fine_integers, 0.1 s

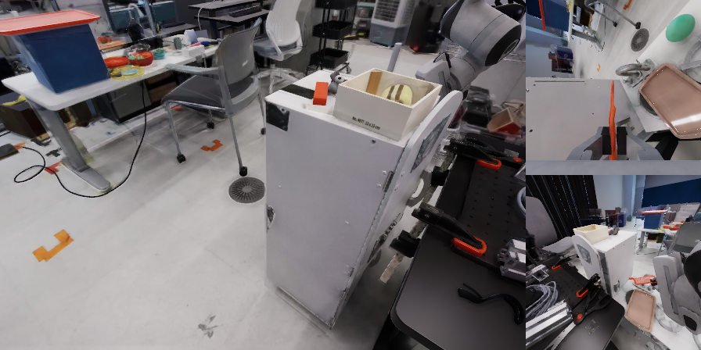R 492 -312 -113, 39 69 -61, -35 -50 -79, 5. Camera 360 537 239, 50 -57 -65, -75 -66 -1
49174,-31176,-11285,-21505,6309,-2444,513

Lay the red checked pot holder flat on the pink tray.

48668,-31209,-14716,-21910,7323,-3029,0
